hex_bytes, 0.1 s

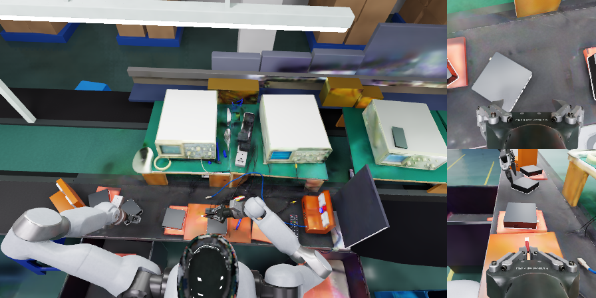R -62 1258 445, -80 60 8, 10 0 99, 6. L -455 1284 441, 6 96 28, 98 0 -21, 94. Camera 1344, 2 82 57, 100 -2 0

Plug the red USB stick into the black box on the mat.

80B7FE804800800800FFF7EB7A08008168027C713E
